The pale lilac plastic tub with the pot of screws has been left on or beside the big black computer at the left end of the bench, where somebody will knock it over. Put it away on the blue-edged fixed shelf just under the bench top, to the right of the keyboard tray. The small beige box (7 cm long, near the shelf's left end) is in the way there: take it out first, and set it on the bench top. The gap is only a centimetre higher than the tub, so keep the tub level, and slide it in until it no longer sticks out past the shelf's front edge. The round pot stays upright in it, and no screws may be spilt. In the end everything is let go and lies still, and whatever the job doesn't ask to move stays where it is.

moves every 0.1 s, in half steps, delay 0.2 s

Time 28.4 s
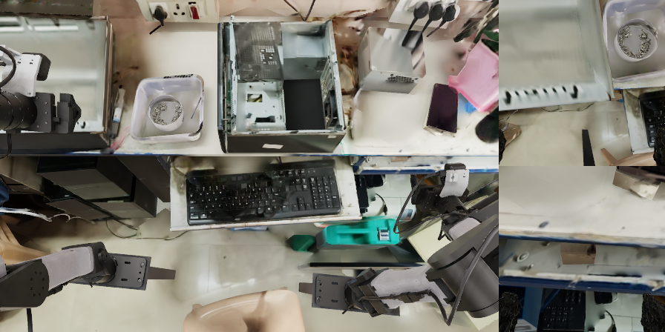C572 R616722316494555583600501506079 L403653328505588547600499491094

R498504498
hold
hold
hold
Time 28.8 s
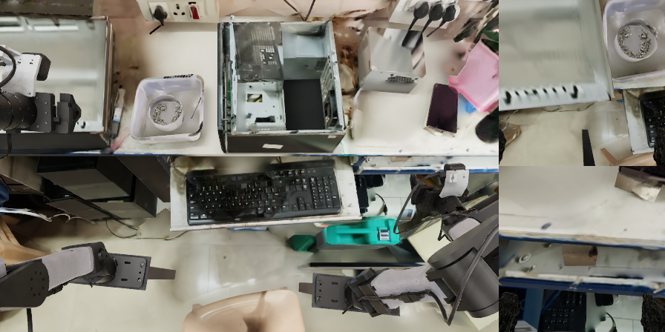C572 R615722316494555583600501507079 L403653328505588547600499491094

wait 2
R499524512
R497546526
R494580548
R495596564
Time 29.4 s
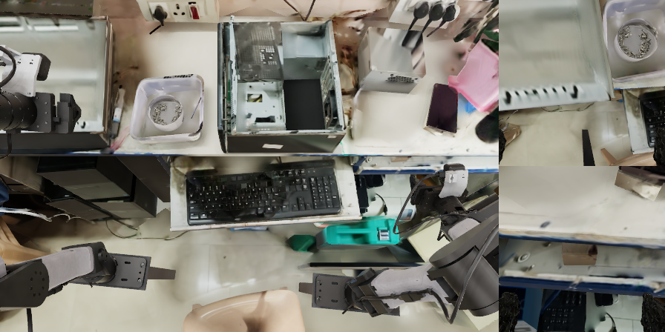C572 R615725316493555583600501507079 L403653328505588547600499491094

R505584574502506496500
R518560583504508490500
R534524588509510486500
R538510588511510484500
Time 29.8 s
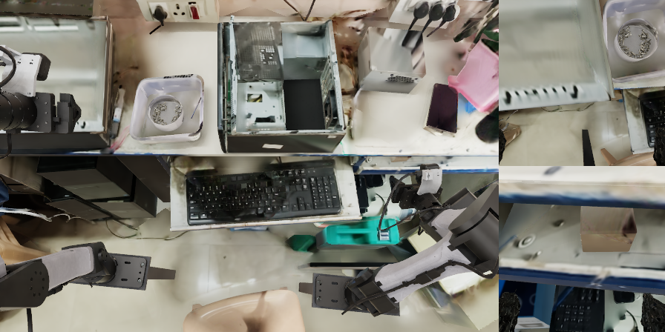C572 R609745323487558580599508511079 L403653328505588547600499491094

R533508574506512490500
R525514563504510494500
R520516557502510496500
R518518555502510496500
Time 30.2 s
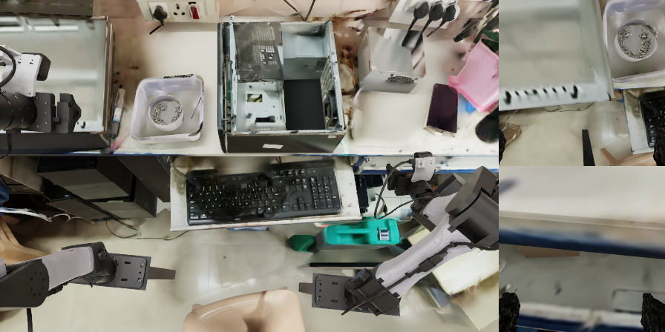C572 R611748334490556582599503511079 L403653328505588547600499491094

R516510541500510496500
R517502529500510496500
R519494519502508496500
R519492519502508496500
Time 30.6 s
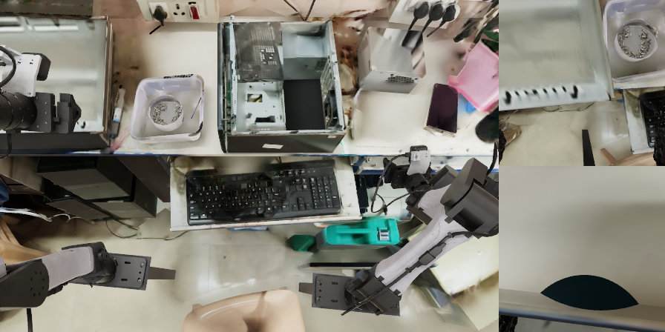C572 R611751339490556582599503510079 L403653328505588547600499491094

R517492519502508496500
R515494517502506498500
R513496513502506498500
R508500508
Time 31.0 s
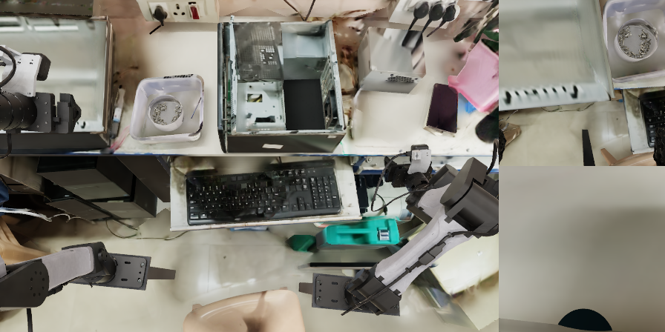C572 R612750340492555583600502508079 L403653328505588547600499491094

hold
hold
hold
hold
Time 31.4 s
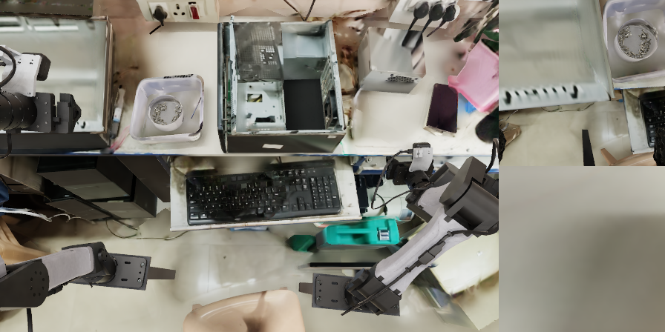C572 R613751341494555583600501506079 L403653328505588547600499491094

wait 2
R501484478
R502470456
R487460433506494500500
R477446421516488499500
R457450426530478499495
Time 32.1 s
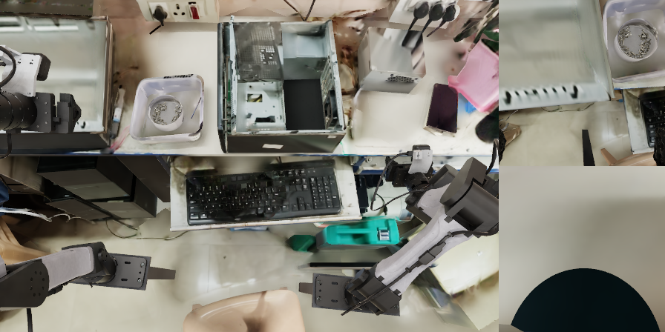C572 R613751337495556582600503505079 L403653328505588547600499491094

R441460437542472498495
R438466453546470496500
R438476461542470496500
R455472478532476493500
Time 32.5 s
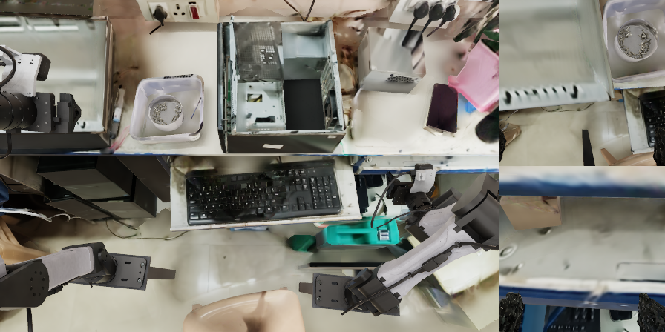C572 R608748324489546588599506509074 L403653328505588547600499491094

R472464491524482491500
R484468497516486493500
R484480493510490496500
R484488491506492498500
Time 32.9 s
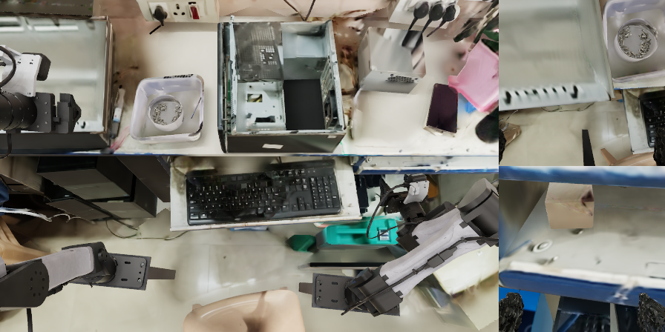C572 R604746322484536592599502516074 L403653328505588547600499491094

R486490491504492500500
R488494491502494500500
R492496494
R496498496
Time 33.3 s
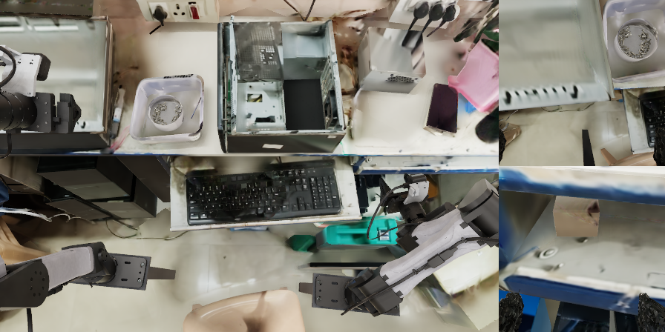C572 R603745322482534592598501519074 L403653328505588547600499491094

hold
hold
hold
R495504528500504502500
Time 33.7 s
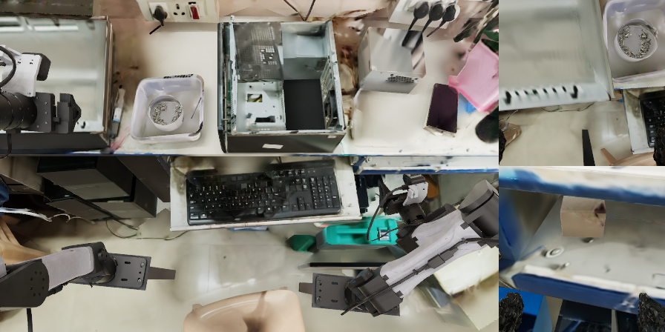C572 R602745321480533592598501521074 L403653328505588547600499491094

R490508554
R488512580502508502493
R490518592502514502493
R498520584500520502494
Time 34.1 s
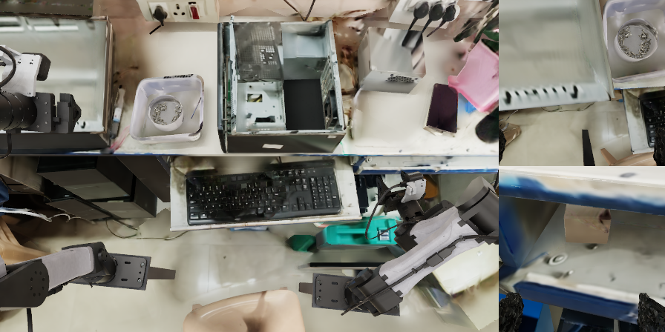C572 R599744327478532592597500524071 L403653328505588547600499491094

R507516578500524502500
R515512569502526500500
R517512561502528502500
R516514547502526502500
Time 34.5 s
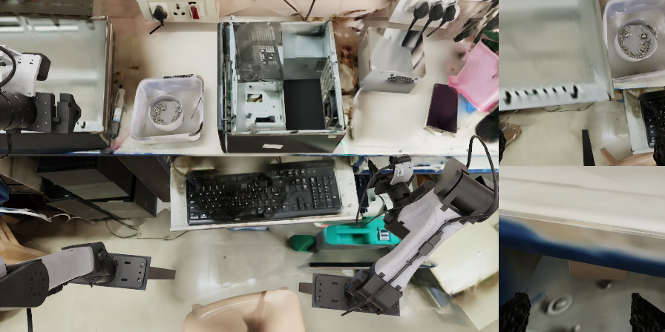C572 R596746338479533592598501522065 L403653328505588547600499491094

R516510541502522502500
R516508537504520500500
R516506537504518500500
R513506529504516500500
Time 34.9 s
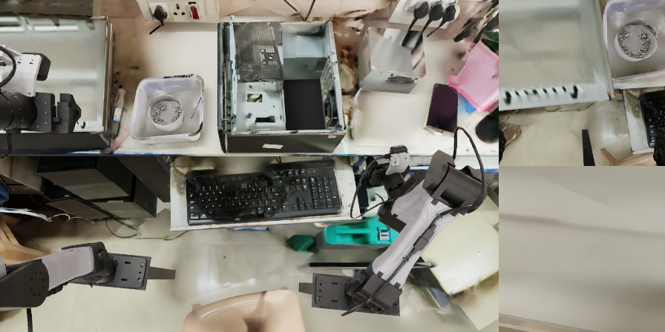C572 R596748345485533593599501515065 L403653328505588547600499491094

R513502521504514500500
R513502513504512500500
R512502511504510500500
R512502511504510500500
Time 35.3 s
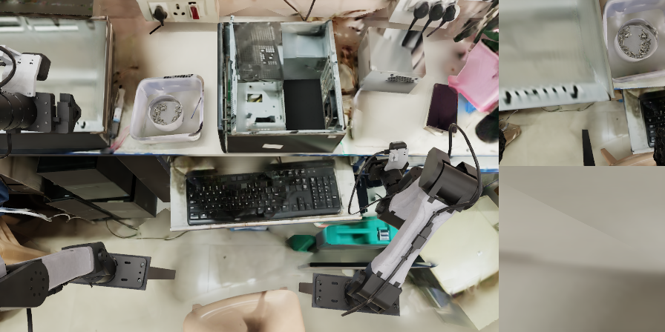C572 R596748347488533594599502513065 L403653328505588547600499491094

R512502511504510498500
R508502508504508498500
R506500504
R502502502
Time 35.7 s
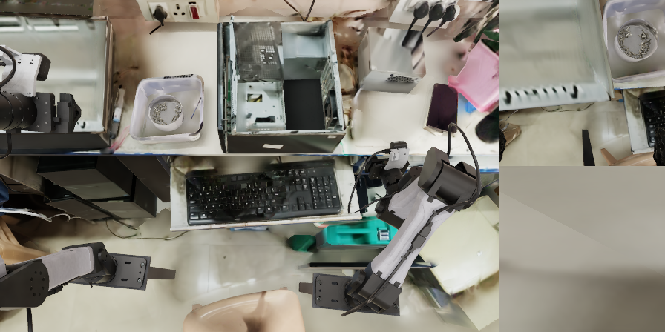C572 R597748348490532594599501511065 L403653328505588547600499491094

hold
hold
hold
hold
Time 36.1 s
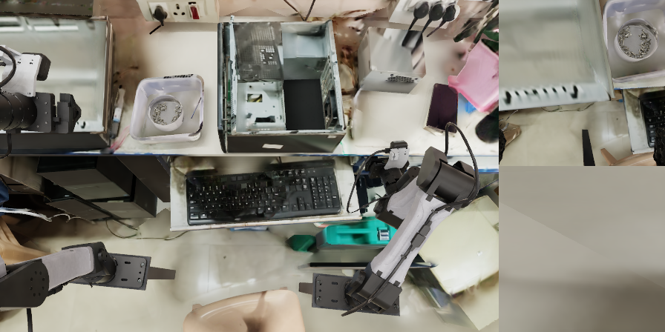C572 R597748348492531595600501508065 L403653328505588547600499491094

R498502498498498502470
R498502498498498502471
R500502498498498502485
R500502500498500500490
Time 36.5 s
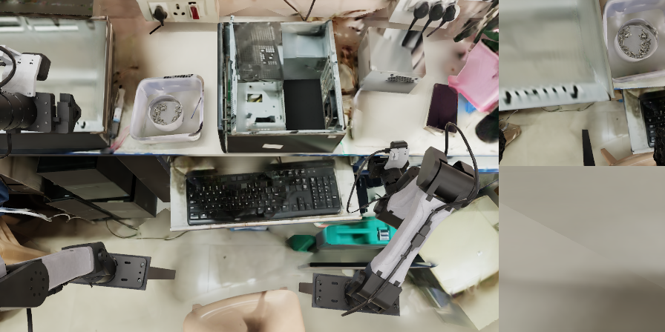C572 R597748348492531595600501508046 L403653328505588547600499491094

R500502500498500500491
R500504500498500500491
R503502480498496500490
R506500460498492500490
R507496438498486502490
R510492420498482502490
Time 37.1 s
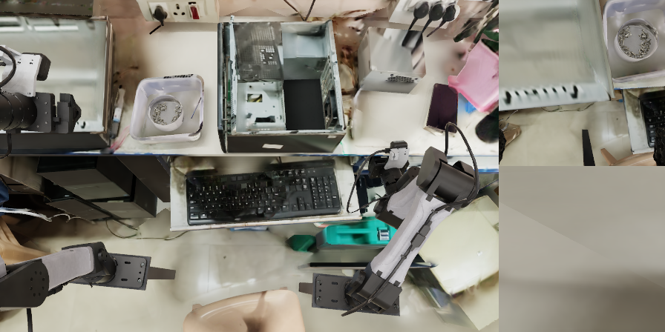C572 R597748348491531595600501509045 L403653328505588547600499491094

R508488418500480500490
R502486420500478500490
R492486448500480498490
R485486471500482498490
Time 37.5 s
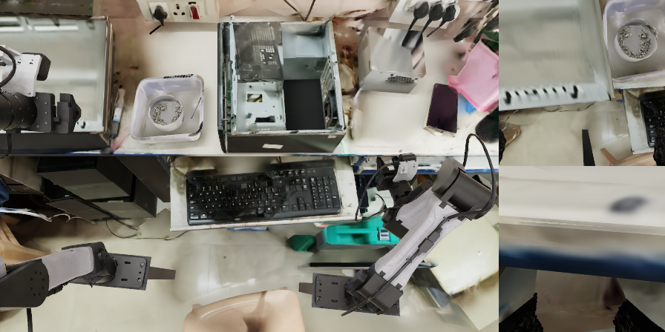C572 R602748336487531594599502513045 L403653328505588547600499491094

R478486489502484498490
R480488493502488500490
R480488493502488502490
R480486495502490502490
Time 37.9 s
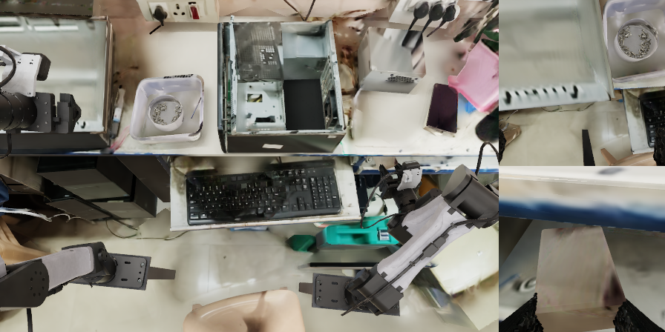C572 R602748333485532594599501516045 L403653328505588547600499491094

R486486495502492500490
R494486500502494498490
R500488502
R506490504
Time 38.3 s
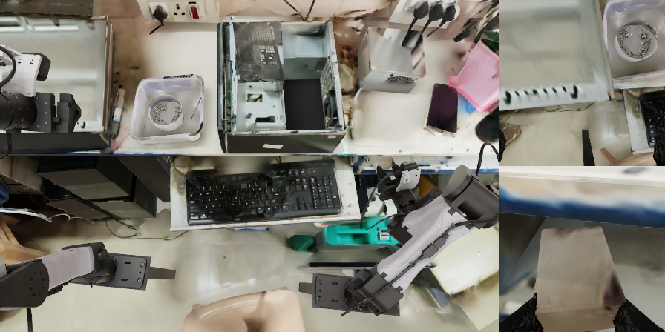C572 R599748331480532592598504520045 L403653328505588547600499491094

R508492504
R508494504
R508494504
R508494504
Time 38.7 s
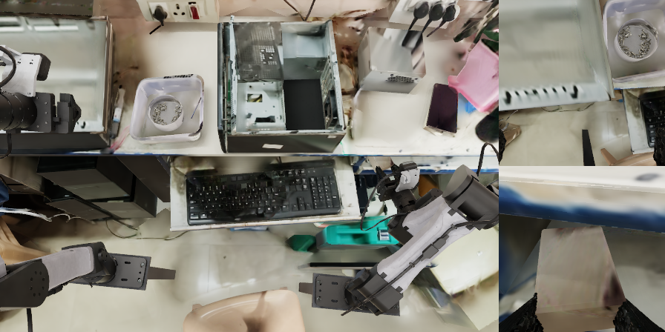C572 R599747332479532592598503521045 L403653328505588547600499491094

R506494504
R506496504
R506496502
R506498502
R506498502
R504498502
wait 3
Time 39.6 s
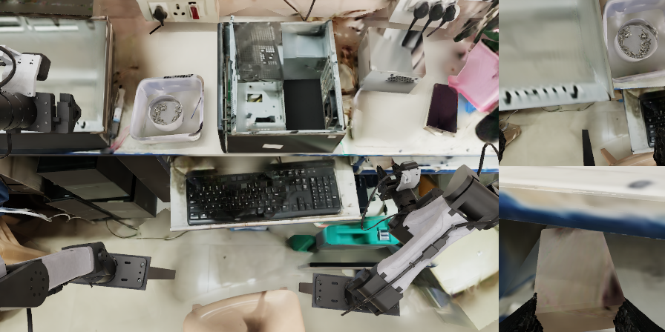C572 R599747332479531593598502521045 L403653328505588547600499491094

hold
hold
hold
hold
R503500470
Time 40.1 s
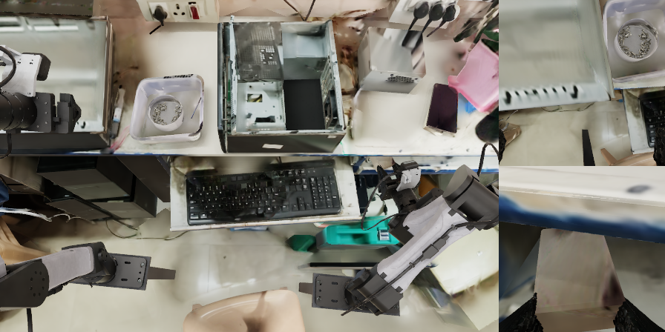C572 R600746332479531593598502521045 L403653328505588547600499491094

R507496442
R508490410
R501480396
R488458411502490502490
R475444427502486504490
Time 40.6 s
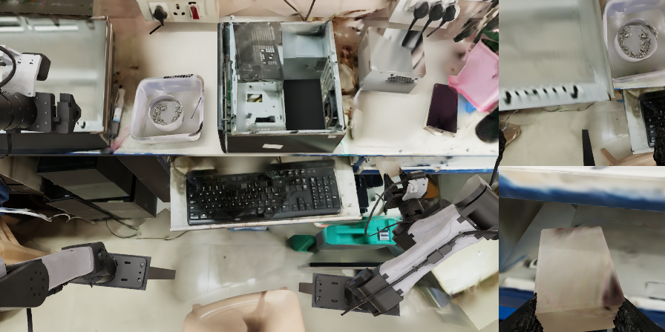C572 R604745323485532594599500515045 L403653328505588547600499491094

R464418456500484508490
R457402474497484514490
R456406496495486520490
R454424508491488526490
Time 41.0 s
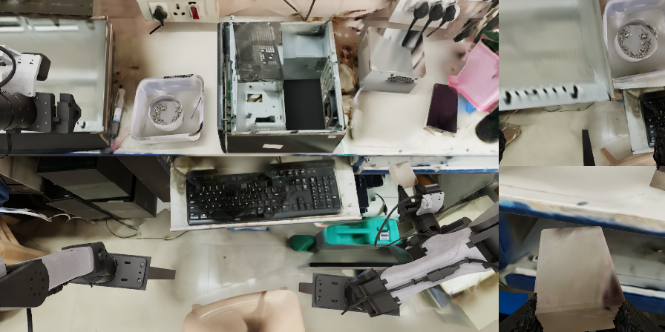C572 R608728314488529595598490515045 L403653328505588547600499491094

R452472538487490533490
R457502566484492535490
R474522595485498531490
R491530608485504527490
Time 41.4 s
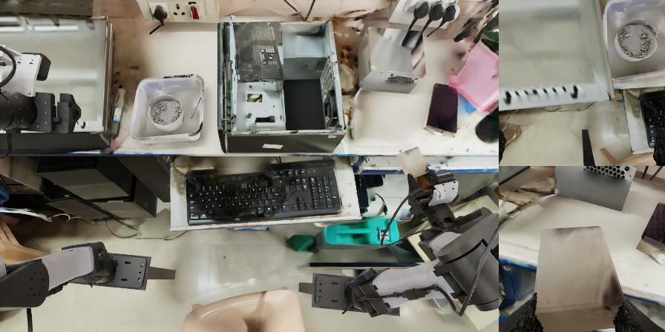C572 R604714320482527595597489522045 L403653328505588547600499491094

R503536614487508521490
R509532619489510516490
R512536601491510512490
R510542581493510512490
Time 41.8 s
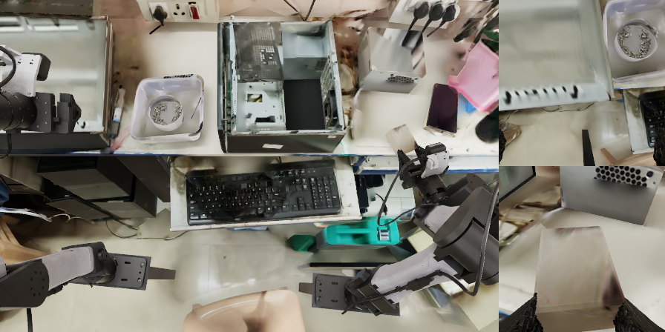C572 R602716338478529593597496524045 L403653328505588547600499491094

R508552550491508512490
R504558534492508510490
R501544520494506508490
R497530514496504508490
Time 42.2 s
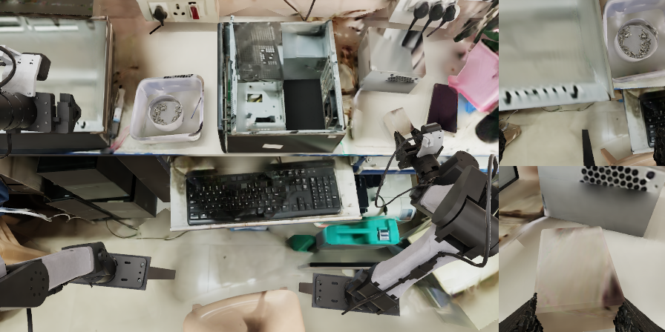C572 R604720348480530593598498522045 L403653328505588547600499491094

R496520510498502506490
R498518508498502506490
R496520508496500506490
R496522506496500506490
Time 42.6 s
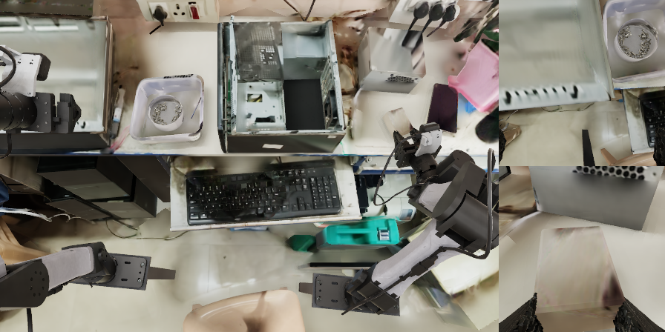C572 R604721349481530594598498521045 L403653328505588547600499491094

R496522504496500506490
R496516502496500506490
R498506500
hold
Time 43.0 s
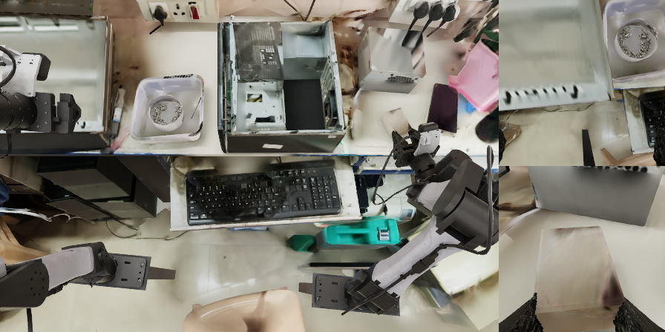C572 R604723350480531593598501520045 L403653328505588547600499491094

hold
hold
R498502500500500500526
R498502500500500500526
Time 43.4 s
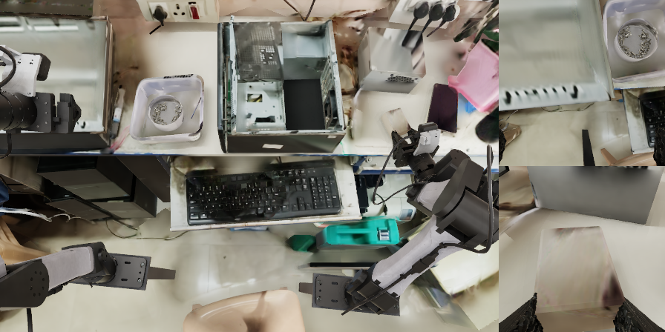C572 R604724350480531593598501520045 L403653328505588547600499491094

R498502500498500500518
hold
hold
hold
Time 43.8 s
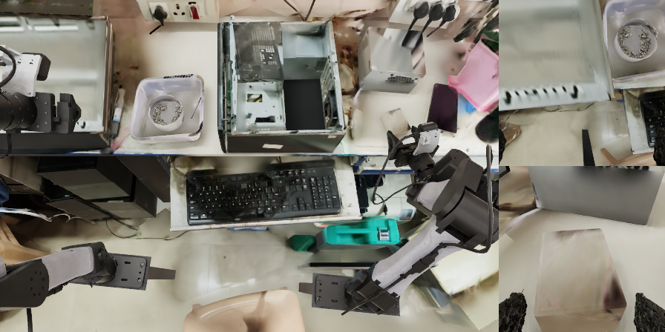C572 R603724350480531593598501521071 L403653328505588547600499491094

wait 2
R505486470
R511470442
R486446415492496498500
R464426398490490494500
R413420394480480491500
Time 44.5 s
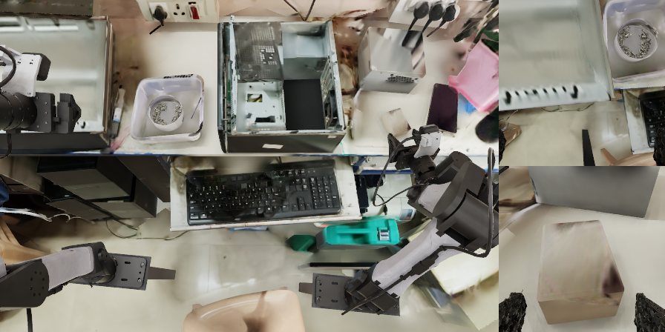C572 R605722344483534593598503517071 L403653328505588547600499491094

R377430390468474493500
R347452385456470494500
R333470385448470496500
R323498390442468495500
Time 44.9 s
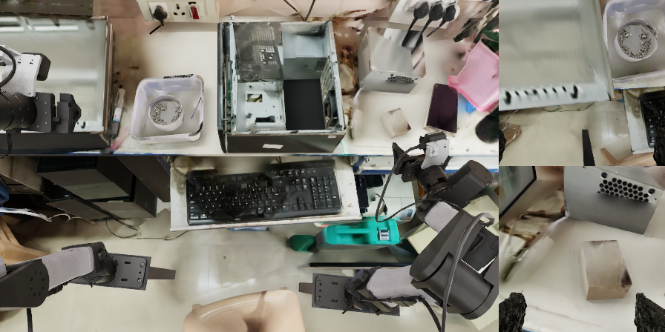C572 R592701332479539590596493526071 L403653328505588547600499491094

R322512394440468495500
R324514416444464492492
R333502437455462486492
R340496459465462482491
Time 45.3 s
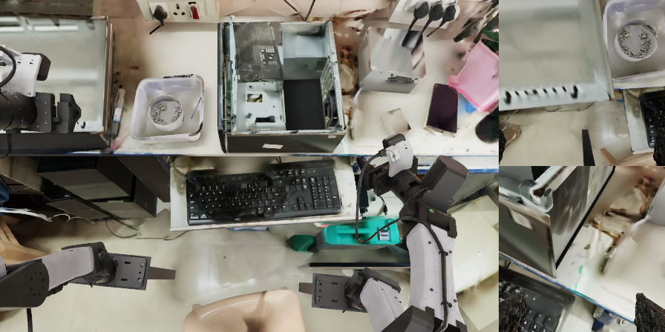C572 R561695320463557573587494549067 L403653328505588547600499491094

R345496473471464483495
R348492487475464483492
R352492497477466481495
R350488501481464481492
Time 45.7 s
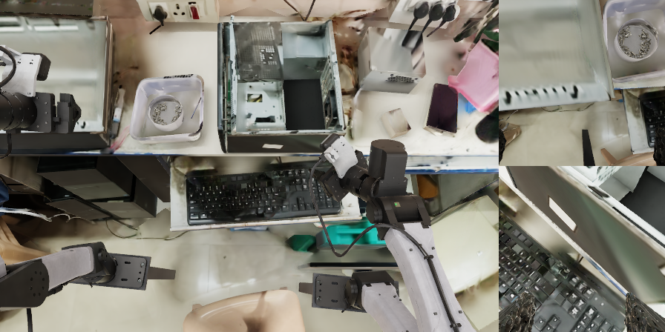C572 R530691315450570551567494574056 L403653328505588547600499491094

R348484501483462481494
R346482501483462481492
R346484499483460481495
R350490503485458479493
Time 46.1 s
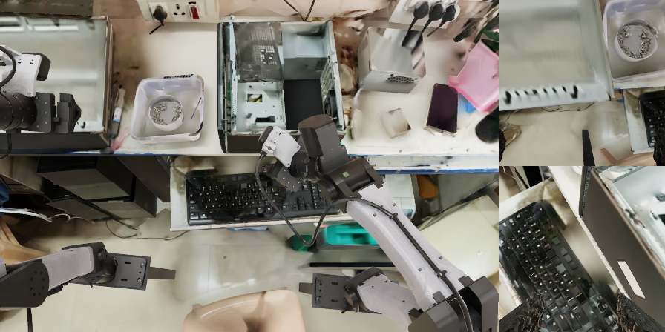C572 R501688316445577532545494589046 L403653328505588547600499491094

R354498506487454479495
R371520528499452478495
R388538547509450478500
R421560573521454481500
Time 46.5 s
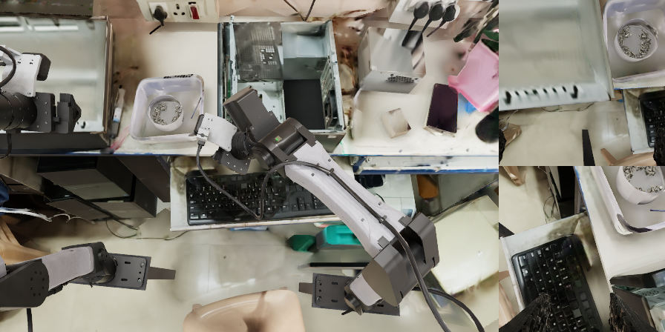C572 R472684321444581518522494597038 L403653328505588547600499491094

R440570589531456483500
R464566585533462485500
R472552581532468489500
R489530558524480493500
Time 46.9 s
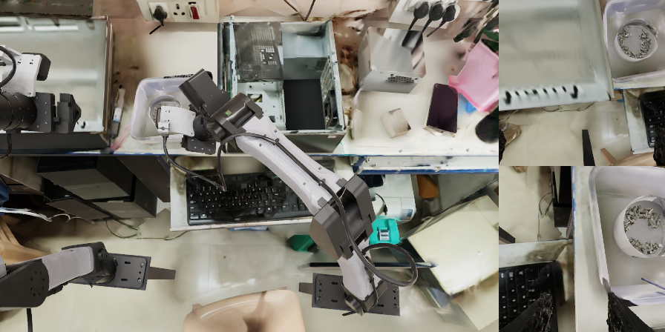C572 R457693333446583516500481598037 L403653328505588547600499491094

R498512538516488497500
R505504522510492498500
R503502518506496500500
R503506518
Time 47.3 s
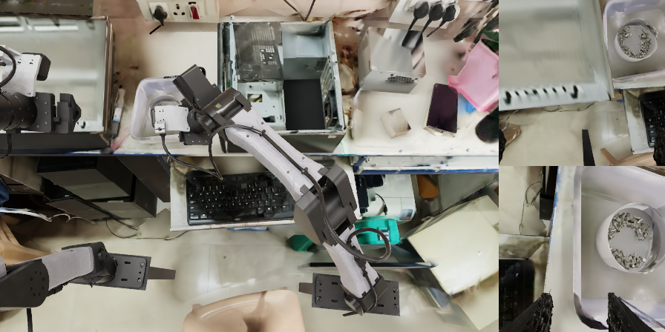C572 R456696338447583518491474596037 L403653328505588547600499491094

R503506518
R503508514
R504510508
R500508504
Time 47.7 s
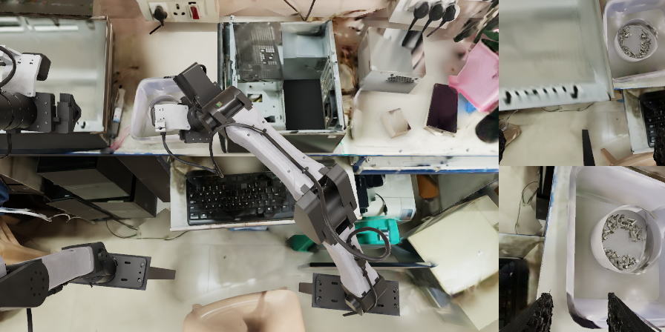C572 R456696340447583519491472595037 L403653328505588547600499491094

R498506500
R498506498
hold
hold
